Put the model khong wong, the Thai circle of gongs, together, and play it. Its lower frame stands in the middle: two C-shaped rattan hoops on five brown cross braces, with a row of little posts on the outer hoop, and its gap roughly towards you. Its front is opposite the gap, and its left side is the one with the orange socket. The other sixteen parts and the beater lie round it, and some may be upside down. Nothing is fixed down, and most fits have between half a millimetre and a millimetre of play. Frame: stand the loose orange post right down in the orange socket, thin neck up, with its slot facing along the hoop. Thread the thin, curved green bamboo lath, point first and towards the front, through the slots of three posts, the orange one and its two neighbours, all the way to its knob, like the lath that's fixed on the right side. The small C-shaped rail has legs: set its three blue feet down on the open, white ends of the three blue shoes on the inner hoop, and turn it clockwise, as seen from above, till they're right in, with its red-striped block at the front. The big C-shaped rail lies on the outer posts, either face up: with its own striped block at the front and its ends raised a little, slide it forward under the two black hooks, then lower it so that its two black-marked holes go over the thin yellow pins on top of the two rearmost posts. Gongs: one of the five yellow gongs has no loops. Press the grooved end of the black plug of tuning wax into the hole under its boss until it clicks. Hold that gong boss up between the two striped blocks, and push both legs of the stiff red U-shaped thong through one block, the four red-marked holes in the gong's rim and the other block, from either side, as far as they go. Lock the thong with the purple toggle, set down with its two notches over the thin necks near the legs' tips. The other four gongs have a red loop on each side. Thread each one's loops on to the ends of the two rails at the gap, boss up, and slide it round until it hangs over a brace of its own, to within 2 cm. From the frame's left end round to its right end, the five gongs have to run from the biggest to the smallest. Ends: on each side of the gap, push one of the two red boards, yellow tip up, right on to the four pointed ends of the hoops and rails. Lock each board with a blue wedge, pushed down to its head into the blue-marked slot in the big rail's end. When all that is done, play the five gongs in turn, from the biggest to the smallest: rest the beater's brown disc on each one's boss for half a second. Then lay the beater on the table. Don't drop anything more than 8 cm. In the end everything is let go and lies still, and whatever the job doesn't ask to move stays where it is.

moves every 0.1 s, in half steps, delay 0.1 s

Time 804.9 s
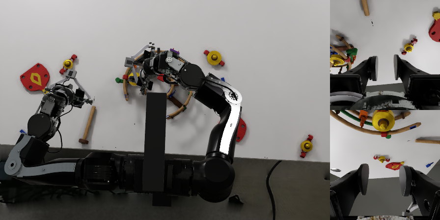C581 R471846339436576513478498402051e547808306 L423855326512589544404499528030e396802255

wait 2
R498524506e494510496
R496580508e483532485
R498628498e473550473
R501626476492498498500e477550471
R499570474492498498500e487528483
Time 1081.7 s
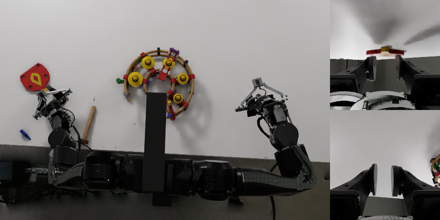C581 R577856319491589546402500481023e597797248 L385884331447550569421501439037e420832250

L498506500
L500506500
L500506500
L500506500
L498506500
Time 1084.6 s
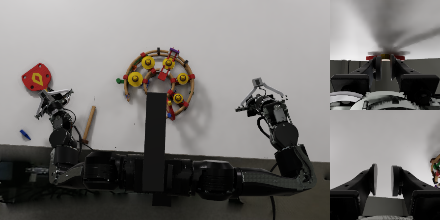C581 R577856319491589546402500481023e597797248 L386883331448550569420501440016e420832249

L496474494
L496474494
L498472492
L498464492
L498464492
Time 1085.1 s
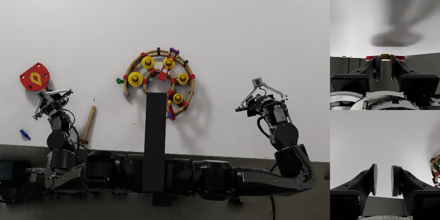C581 R577856319491589546402500481023e597797248 L387878330448550569420501440016e417830246

L498464492
L496474494
L496486496e504502492
L494494496e508506496
L498494498
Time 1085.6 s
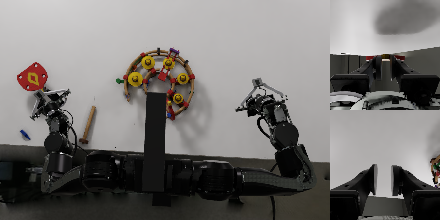C581 R577856319491589546402500481023e597797248 L386873329447549569420500439016e416828243

hold
hold
hold
hold
L506494510502504502490e500502504
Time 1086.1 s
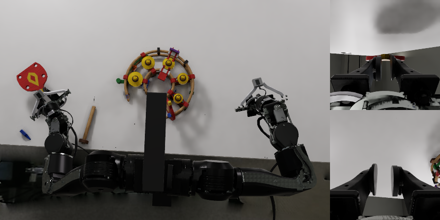C581 R577856319491589546402500481023e597797248 L386873329448550569420500440016e416828243

L529486531506516506490e498500510
L567470559512534509490e493498520
L608454586518552511490e489496530
L638438596525566513490e486492539
L666428591529576513490e482488545
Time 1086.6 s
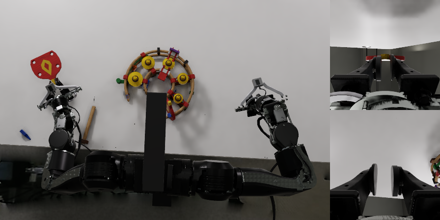C581 R577856319491589546402500481023e597797248 L405866342470538587405499467016e415827247

L691424570531584513490e480484549
L708424541531590513490e478480551
L714428505528594511490e478476551
L707436469526596507490e478474551
L687448436522594505490e478470547
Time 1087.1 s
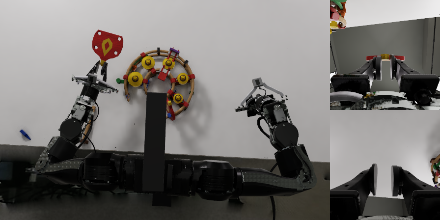C581 R577856319491589546402500481023e597797248 L456849348542515590410491543016e410824258

L660462409516588503490e480468545
L632472392510582502490e480468539
L599482388506574502490e483470533
L570488393502562502490e485472527
L546492408500550502490e487474523
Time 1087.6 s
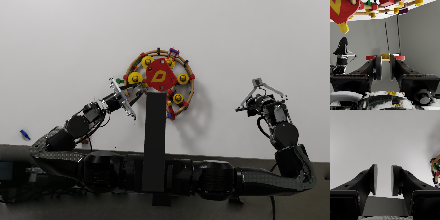C581 R577856319491589546402500481023e597797248 L487844322589509544458486589016e407818266

L527494429500538500490e491480516
L512496459500522500490e494488510
L503498484500508500490e496494504
L502498496
hold
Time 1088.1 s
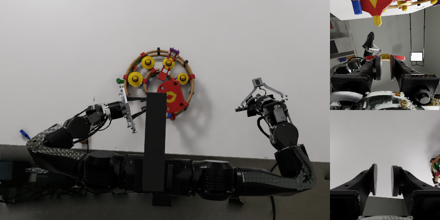C581 R577856319491589546402500481023e597797248 L491843312596509528474486595016e405815269

hold
hold
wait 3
R500488500
R500476500
R500468500
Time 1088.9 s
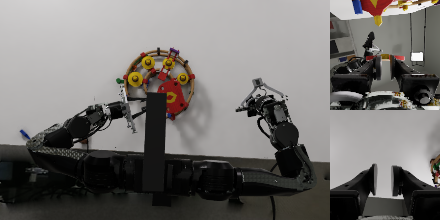C581 R577855319491589545402500481023e597796248 L491843312596509527474486596016e405815269

R500464504
R500466502
R500470504
R500470502
R500468502
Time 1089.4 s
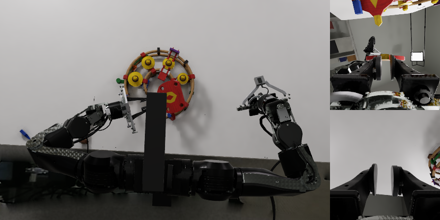C581 R577848319491589545402500481023e598792248 L491843312596509527474486596016e405815269

R500464502
R500464504
R500464504e500498498
R500468504e500504498
R496470502
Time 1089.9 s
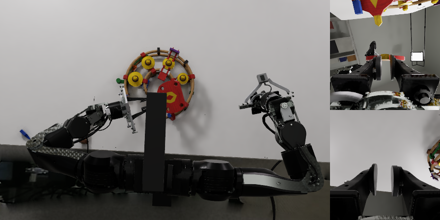C581 R578838320492588546402501482023e599789248 L491843312596509527474486596016e405815269

R492476496
R496472498
R500466500
R500464502e500502502
R500468502e498506502
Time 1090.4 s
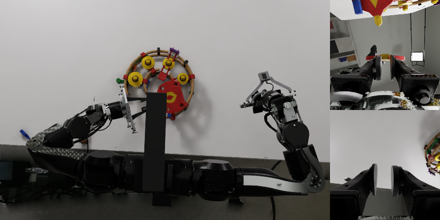C581 R578833319492589544402501481023e599788248 L491843312596509527474486596016e405815269

R496482504
R494496502
R494500500
R496500500
R496502500
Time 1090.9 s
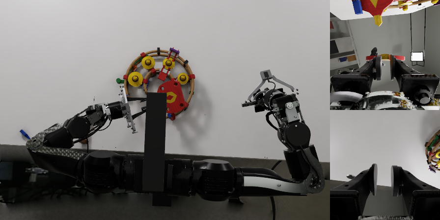C581 R578831319492589545402501482023e599788248 L491843312596509527474486596016e405815269

R496502500
R496500500
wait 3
R502502504502498498500e500498498
R508506512508496494500e500496498
R519510523513492485500e502494498
R527516531519488479500e502490498
